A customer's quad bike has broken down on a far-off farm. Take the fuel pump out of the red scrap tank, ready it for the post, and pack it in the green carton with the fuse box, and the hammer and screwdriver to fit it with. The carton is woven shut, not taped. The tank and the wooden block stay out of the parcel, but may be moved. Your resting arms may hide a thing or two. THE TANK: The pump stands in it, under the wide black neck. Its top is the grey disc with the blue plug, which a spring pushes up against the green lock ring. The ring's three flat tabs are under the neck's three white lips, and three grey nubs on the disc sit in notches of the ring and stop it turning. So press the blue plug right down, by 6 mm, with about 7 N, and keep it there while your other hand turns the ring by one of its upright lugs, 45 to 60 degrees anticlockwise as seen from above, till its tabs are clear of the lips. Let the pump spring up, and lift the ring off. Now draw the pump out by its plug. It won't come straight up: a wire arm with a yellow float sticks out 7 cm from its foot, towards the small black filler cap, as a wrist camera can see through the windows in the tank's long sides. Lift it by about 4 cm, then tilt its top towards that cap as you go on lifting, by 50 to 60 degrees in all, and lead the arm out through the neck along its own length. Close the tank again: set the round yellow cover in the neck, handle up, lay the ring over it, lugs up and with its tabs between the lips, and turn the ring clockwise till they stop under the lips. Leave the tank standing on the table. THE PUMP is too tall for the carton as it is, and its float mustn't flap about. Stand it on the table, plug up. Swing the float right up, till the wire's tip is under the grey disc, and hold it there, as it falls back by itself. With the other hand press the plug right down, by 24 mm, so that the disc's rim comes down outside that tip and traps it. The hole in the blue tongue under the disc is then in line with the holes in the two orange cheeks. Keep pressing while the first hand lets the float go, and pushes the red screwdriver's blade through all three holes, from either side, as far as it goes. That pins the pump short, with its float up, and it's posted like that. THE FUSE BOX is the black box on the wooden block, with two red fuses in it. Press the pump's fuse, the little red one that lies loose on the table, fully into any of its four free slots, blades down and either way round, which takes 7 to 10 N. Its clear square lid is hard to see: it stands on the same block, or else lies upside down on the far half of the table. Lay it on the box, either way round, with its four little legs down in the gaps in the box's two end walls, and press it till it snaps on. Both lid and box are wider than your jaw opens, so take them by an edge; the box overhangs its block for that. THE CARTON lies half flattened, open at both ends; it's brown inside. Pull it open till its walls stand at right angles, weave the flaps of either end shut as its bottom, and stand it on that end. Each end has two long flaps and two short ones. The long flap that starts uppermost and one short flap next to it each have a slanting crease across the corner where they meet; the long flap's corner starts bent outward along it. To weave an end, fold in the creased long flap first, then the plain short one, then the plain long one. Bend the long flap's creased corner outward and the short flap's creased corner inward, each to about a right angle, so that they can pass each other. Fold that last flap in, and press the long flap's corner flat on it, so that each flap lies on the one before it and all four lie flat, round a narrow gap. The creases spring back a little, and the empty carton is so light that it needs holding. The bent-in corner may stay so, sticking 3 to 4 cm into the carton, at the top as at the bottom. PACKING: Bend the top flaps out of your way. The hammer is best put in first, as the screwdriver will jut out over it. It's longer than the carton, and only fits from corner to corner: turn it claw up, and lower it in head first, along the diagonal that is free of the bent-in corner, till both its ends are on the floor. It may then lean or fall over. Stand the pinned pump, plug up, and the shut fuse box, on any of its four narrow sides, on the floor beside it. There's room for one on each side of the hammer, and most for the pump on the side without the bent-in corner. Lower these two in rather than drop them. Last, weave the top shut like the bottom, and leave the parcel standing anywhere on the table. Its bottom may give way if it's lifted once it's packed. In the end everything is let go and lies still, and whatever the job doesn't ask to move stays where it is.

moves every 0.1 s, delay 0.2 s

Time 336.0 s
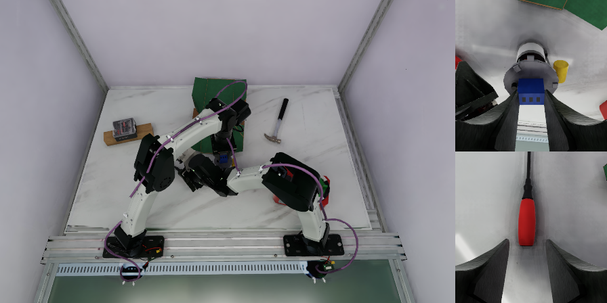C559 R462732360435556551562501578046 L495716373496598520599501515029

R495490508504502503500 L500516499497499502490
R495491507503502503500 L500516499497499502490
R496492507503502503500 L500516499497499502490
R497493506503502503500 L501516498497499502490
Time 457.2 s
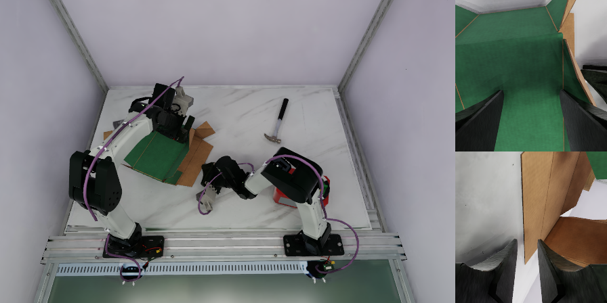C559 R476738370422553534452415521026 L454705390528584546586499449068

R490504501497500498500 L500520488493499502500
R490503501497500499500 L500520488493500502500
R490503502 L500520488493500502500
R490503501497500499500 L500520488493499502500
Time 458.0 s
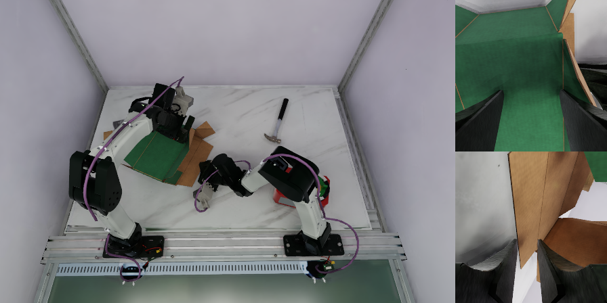C559 R473738372422553534451415521026 L454705390528584546586499449068

R495504498497500499500 L500520488493500502500
R495504498497500498500 L500520488493500502500
R495504498497500499500 L500520488493500502500
R495504498497500499500 L500520488493499502500
R495504498497500499500 L500520488493500502500
R495504498497500499500 L500520488493500502500
R495504498497500499500 L500520488493500502500
R495504498497500498500 L500520488493499502500
R497504497497500498500 L500520488493499502500
R498504496 L500520488493500502500
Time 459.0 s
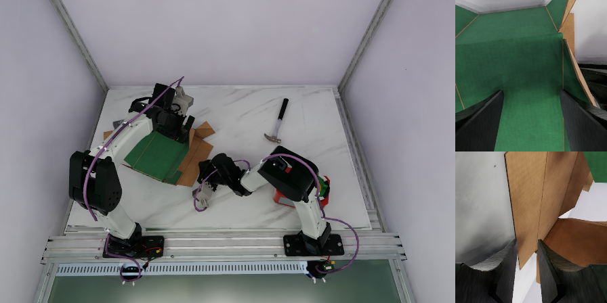C559 R472738373422553534452415522026 L454705390528584546586499449068

R500500500500500500500 L501519488493500502500
L501519488493500502500
L501519488493500502500
L501519488493500502500
R502497498 L499514491494500501496
R505494497 L498509493495500501500
R510494495 L497504496497500501492
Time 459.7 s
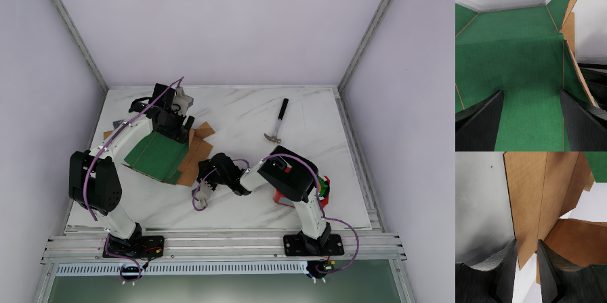C559 R472738373423554534451416522026 L454705389528585546586499450068

R515493493 L495498499498500501494
R520494490 L494493502500499500491
R524494487 L493487505502499500494
R518494490 L486484505504497499477
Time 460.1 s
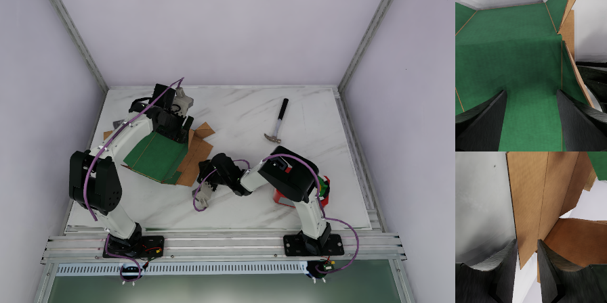C559 R473738372423554534451416522026 L454706389527585544586498449060

R513494494 L479482505506495498480
R507494497 L472481504507493497468
R506494497 L469479501509492497481
R506494497 L470481498509495497479
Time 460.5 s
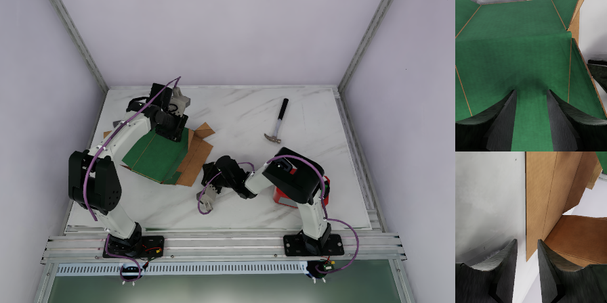C559 R477738370424555534450416522026 L451706389526586544588498453034

R506494497 L471484498508497498491
R506494497 L473488499507500498489
R505494497 L475491499506501499495
R502494498 L481491499506502499500
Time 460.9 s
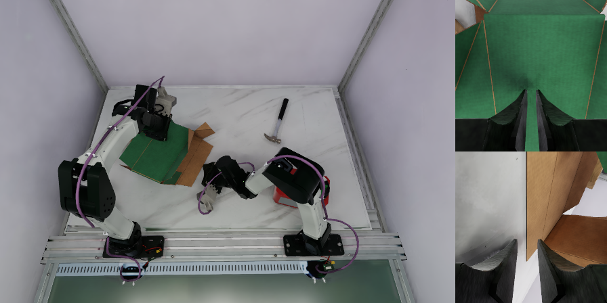C559 R478738370424555534450416522026 L441704387524584548591497459010

R499494499 L486491500507503500496
R499494499 L489492500507503500500
R499494499 L492491501507503500500
R499494499 L494493503507502500500
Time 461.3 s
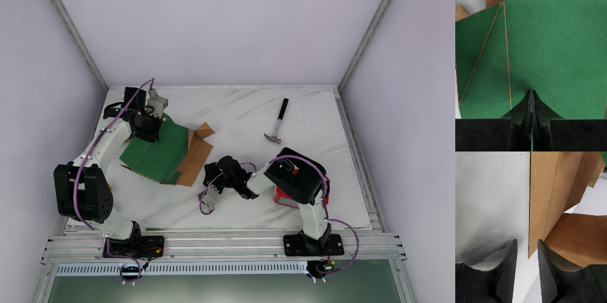C559 R479738369424555534450416523026 L435705386524585547591497460000

R499494499 L497494505507502500500
R499494499 L498496505507501500500
R499494499 L498499504506501500500
R498494500 L498501504505501500500
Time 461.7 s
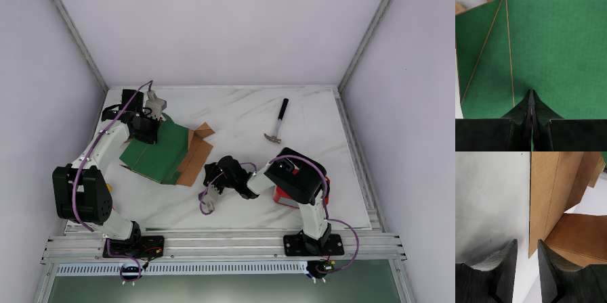C559 R479738369424555534450416523026 L434706385525584548591497458000

R497494500 L498503503504501500500
R497494500 L497502503504501500500
R497494500 L497500502503501500500
R497494500 L497498502503501500500
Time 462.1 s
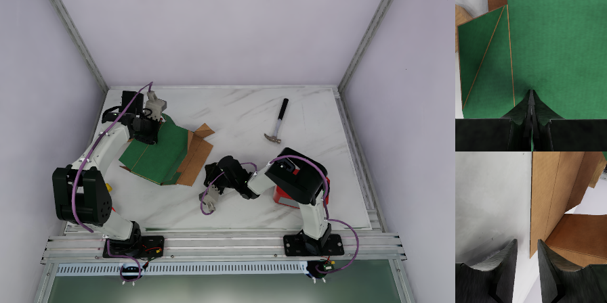C559 R479738369424555534450417523026 L434707386525583550591498458000

R497494500 L498497503503501500500
R497494500 L498497503503500500500
R497494501 L498497503503500500500
R497494501 L497497503503500500500
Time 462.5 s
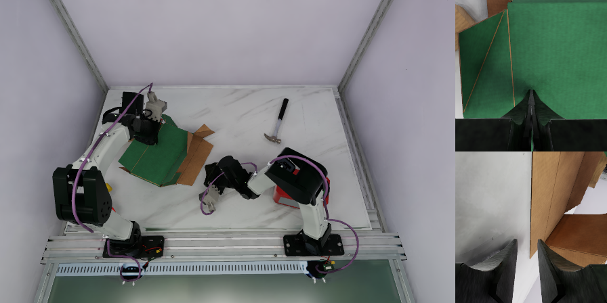C559 R479738369424555534450417523026 L434707385525583550591498458000

R497494501 L497497503503500500500
R497494501 L498497503503500500500
R497494501 L497497503503500500500
R497494501 L497497503503500500500
R497494502 L498497503503500500500
R497494502 L497497503503500500500
R497494502 L498497503503500500500
R497494502 L498497503503500500500
R497494502 L498497503503500500500
R497495502 L497497503503500500500
R497495502 L498497503503500500500
R497495502 L497497502503500500500
R497494502 L498497502
R497495502 L498497502
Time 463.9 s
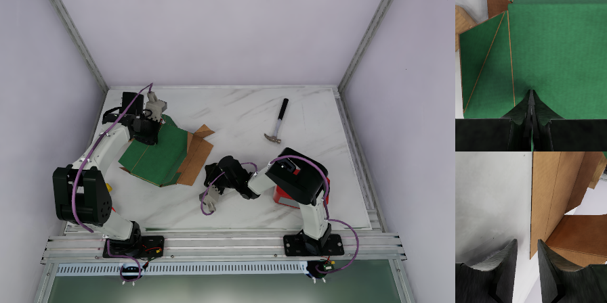C559 R479738369424556533450417523026 L434707386525583550591498458000

R497495502 L498496502
R497495502 L498496502
R497495502 L498496502
R497495502 L498496502
R497495502 L498496502
R497495502 L498496502
R497495502 L498496501
R498496502 L499496501
